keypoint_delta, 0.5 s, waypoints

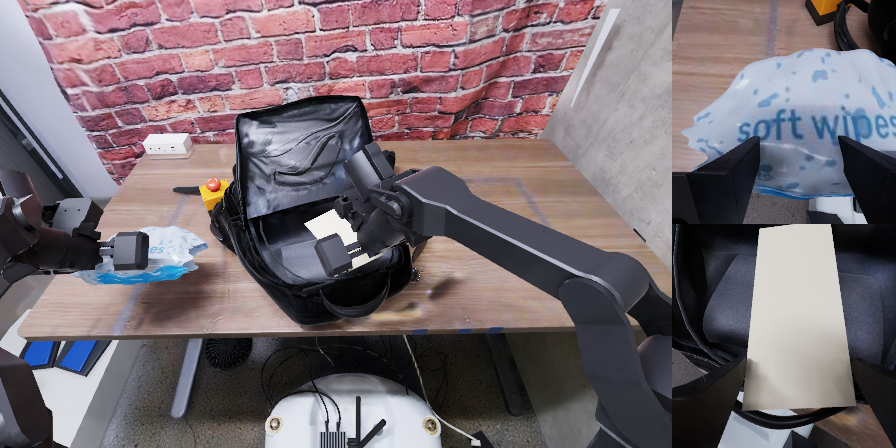R 37 460 374, -26 89 39, 87 4 49, 78. L -410 456 359, -3 84 55, 100 0 6, 52. Camera 625, -1 72 70, 100 1 0

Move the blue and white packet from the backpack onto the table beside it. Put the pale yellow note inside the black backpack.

R455554568506499502495499495 L388561586497500499509500504
